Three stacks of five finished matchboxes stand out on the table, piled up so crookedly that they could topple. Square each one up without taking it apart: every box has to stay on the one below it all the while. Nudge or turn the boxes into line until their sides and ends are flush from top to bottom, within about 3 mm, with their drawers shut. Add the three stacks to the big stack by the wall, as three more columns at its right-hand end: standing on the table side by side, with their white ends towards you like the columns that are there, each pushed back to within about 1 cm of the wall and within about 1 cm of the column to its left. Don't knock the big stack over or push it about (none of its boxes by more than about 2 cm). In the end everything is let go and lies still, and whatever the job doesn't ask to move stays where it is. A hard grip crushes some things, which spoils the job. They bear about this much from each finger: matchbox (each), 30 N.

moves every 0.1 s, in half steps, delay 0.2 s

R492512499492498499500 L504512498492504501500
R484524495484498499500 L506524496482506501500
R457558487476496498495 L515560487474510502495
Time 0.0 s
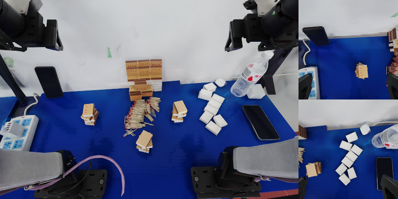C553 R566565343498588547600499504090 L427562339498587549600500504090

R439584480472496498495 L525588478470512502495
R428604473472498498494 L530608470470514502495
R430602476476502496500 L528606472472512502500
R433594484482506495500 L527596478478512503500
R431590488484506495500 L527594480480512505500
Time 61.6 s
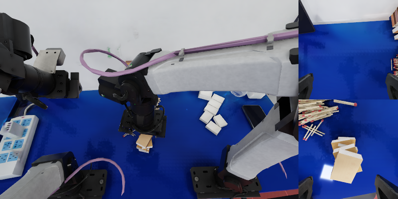C553 R496615301502600500599498487075 L435588326500583555600499502087

R502530500500504498500
R502558500500508498500
R500576500500510500500
R488556507502508502500
R481550509502506504500
R477546512504504506500
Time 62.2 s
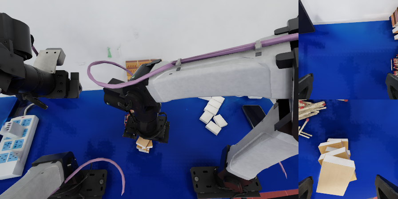C553 R499622299505600498599495484075 L435588326500583555600499502087

R485552509
R488548507
R487540509
R487534509
R489532509
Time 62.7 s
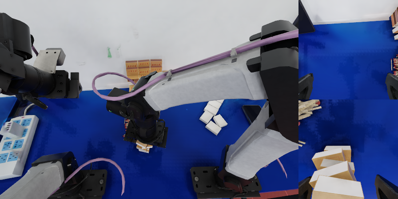C553 R498629299504600499598496482075 L435588326500583555600499502087

R490532507
R492532506
R492530506
R494524504
R494518504
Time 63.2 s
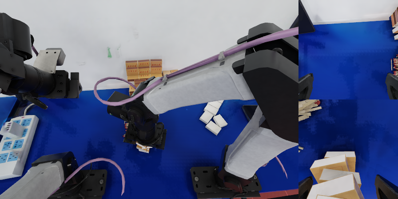C553 R497633300502600499598498482075 L435588326500583555600499502088

R494514504
R496514504
R496514504500500498495
R498512504500500498495
R498506504500500500492
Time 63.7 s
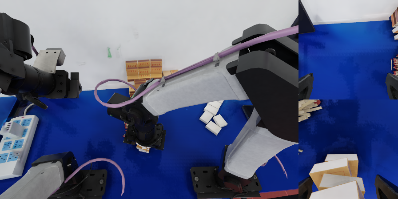C553 R497635300502600500598498482074 L435588326500583555600499502088

R498500504500500500492
R498500502500500500492
R500500502500500500492
R500498502500500500492
R500498502500500500492
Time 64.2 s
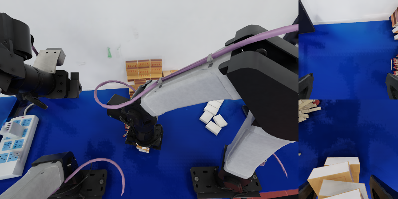C553 R497636300503600500598497482061 L435588326500583555600499502088

R500498502500500500492
R500498500500500500492
R498498500500500500492
R498498500500500500492
R500498502500500500492
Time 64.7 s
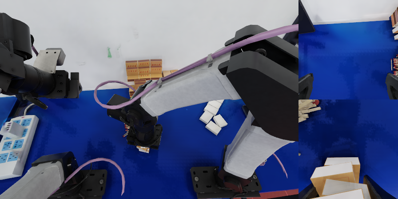C553 R497636300503600500598497482045 L435588326500583555600499502088

R500498502500500500492
R498498500500500500492
R498498500500500500492
R498498500500500500495
R500498500500500500495
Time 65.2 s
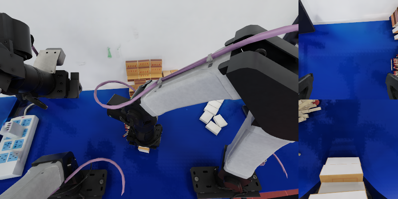C553 R497636300503600500598497482035 L435588326500583555600499502088

R500500500500500500506
hold
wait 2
R500500500500500500540
R500500500500500500540
R500498500500500500537
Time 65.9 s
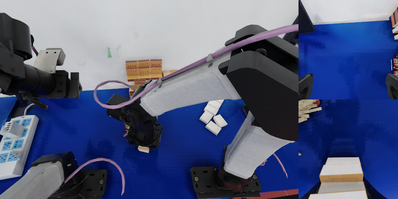C553 R497636300503600500598497482043 L435588326500583555600499502088

R500498500500500500515
R500456502492500503508
R500414502484500503500
R498390500484466505500
R504386494488434507500
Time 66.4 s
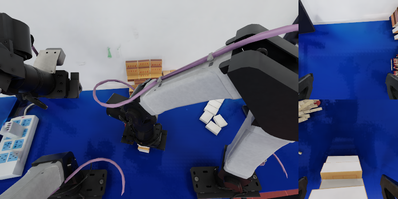C553 R496634301504600499598496482089 L435588326500583555600499502088

R515420481490388505500
R521452477492358504500
R519484481494338506500
R511498485495328510500
R503514492497326514500
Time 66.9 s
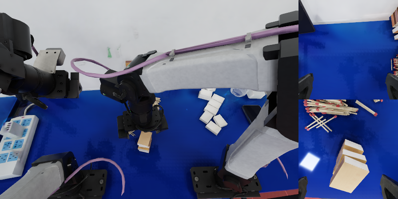C553 R495618302502600495595500532089 L435588326500583555600499502088

R501530492497324516500
R501558492497372512500
R497580492497420510500
R494566496497458508495
R490542499499478508495
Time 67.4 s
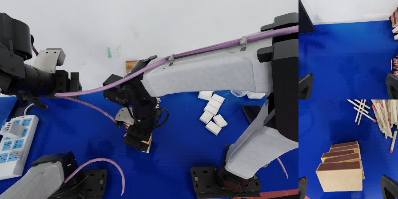C553 R497623301502600494531505595089 L435588326500583555600499502088

R484514501501488510492
R488508499499494510492
R496506496496496506492
R498506494496496504492
R500504494496498504492
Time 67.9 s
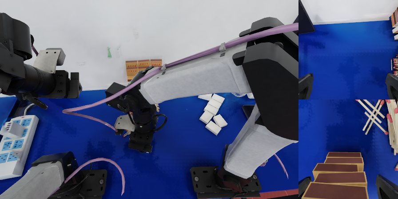C553 R496629302501600495518505598077 L435588326500583555600499502088

R500502494496500502492
R500500494496500502492
R498498496498502502492
R498498498500500502492
R500498500500502500492
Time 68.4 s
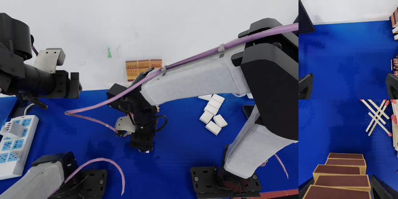C553 R496630301500600494517506598062 L435588326500583555600499502088

R500498500500502500492
R500498502500500500492
R500498502502500500492
R500498502502500500493
R500498502502502500495
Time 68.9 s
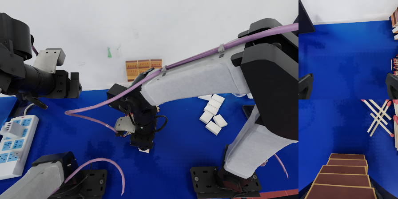C553 R496630301500600493517507598049 L435588326500583555600499502088

R500498502502500500495
R500498502502500500537
R500498502502500500537
R500498502500500500522
hold
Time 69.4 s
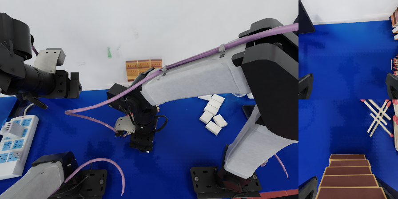C553 R496630301500600493517507598074 L435588326500583555600499502088

R500516500
R500534498
R500540498
R500540498
R498530500500500498495
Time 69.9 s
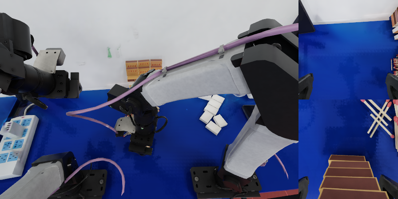C553 R496631301499600493517507598085 L435588326500583555600499502088

R498524500500500498495
R500518498500500498492
R502518496498500496492
R504516496498500496492
R504516496498500496492
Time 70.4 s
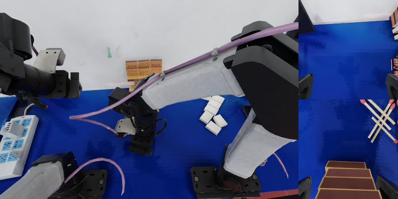C553 R496634301497600494517506598077 L435588326500583555600499502088

R504512496498500496492
R504508498498500496492
R502504500500502498492
R500500500500500500492
R500500500500500500492
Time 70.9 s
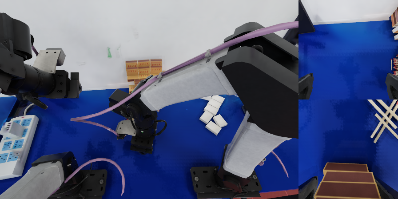C553 R496636301499600493517507598062 L435588326500583555600499502088

R500500500500500500492
R500498498500500500492
R500498498500500500492
R500500500500500500493
R500500500500500500495
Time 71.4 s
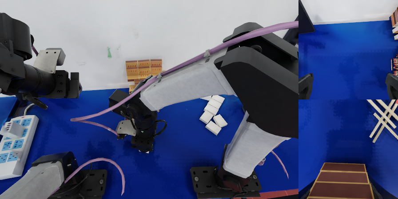C553 R496636301500600494518506598049 L435588326500583555600499502088

R500498500500500500495
R500498500500500500539
R500498500500500500539
R500494500500500500522
R500490500
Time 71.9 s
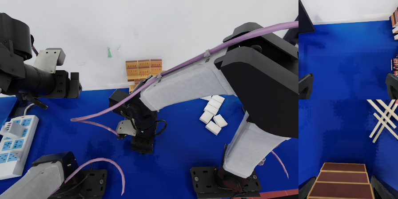C553 R496636301500600494518506598076 L435588326500583555600499502088

R500484500500548496500
R500478500498596494500
R496474502499636492500
R492468503499656492500
R488464505501668492500
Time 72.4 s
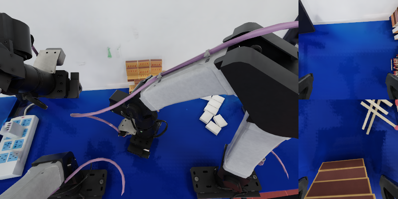C553 R498636301502600493541506591087 L435588326500583555600499502088

R488462505501672492500
R490464505501660492500
R492468504502648494500
R490472497510602497495
R487476489518562499495
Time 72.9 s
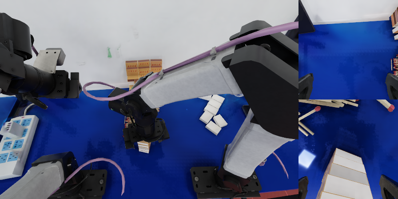C553 R498633300504600492598498518087 L435588326500583555600499502088

R484480473518532501492
R488484467514518501492
R497490480510512501492
R500492496508508501492
R500492506506506502492
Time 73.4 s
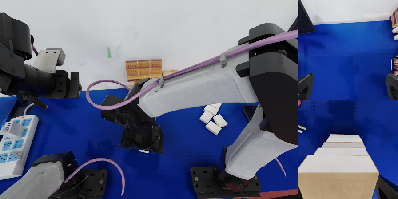C553 R495631294503600497599496485075 L435588326500583555600499502088

R499490508506502502492
R499490508506502502492
R499490508506500502493
R498490506506500502500
R498492504
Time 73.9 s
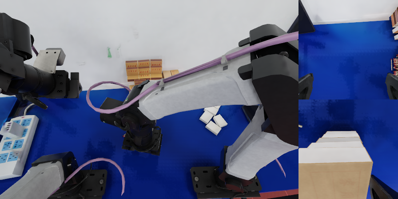C553 R495631294504600498598496482060 L435588326500583555600499502088

R498496502
hold
hold
hold
R498500498500500500495
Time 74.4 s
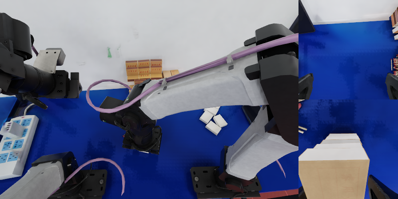C553 R495630295503600500598497482058 L435588326500583555600499502088

R500500500500500500495
R500500500498500500492
R500500500500500500492
R500500500500500500492
R500500500500500500492
R500500500500500500492
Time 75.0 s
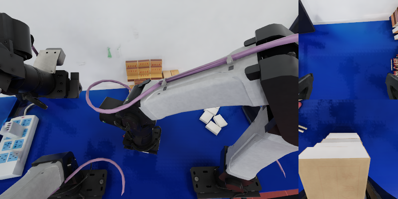C553 R495630295503600500598497482046 L435588326500583555600499502088

R500500500500500500492
R500500500500500500492
R500500500500500500492
R500500500498500500493
R500500500498500500495
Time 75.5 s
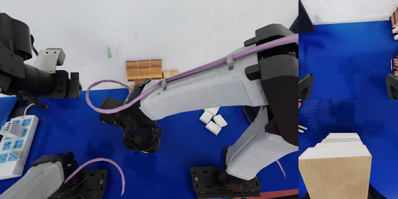C553 R495630295503600500598497482035 L435588326500583555600499502088

R500500500500500500506
R500500504500500500523
R501500508500500500523
R509498554500500500514
R518498595
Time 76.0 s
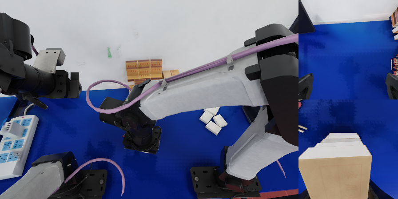C553 R495630295503600500598497482050 L435588326500583555600499502088

R515500585
R509506544498492498500
R502510504498488496500
R500510496496490498500
R500510496496494498495
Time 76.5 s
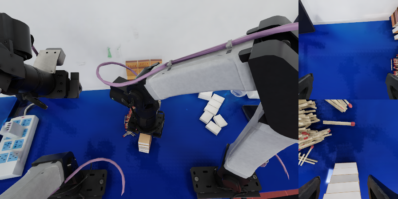C553 R498628307502600501598499478057 L435588326500583555600499502088

R498510496496494498495
R498508496498496498492
R498504496498498500492
R496500498498500502492
R496500498500500502492
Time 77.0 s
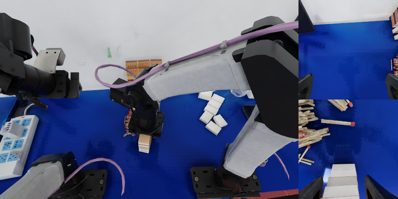C553 R498630307503600500598497482048 L435588326500583555600499502088

R496500500500500502492
R498500500500500500492
R498500500500500500492
R498500500500500500493
R498500500500500500495
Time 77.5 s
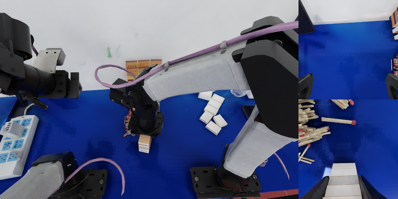C553 R498630307503600499598497482035 L435588326500583555600499502088

R498500500500500500495
R498500496500500500521
R497500492500500500521
R491500448500502500513
R482500405
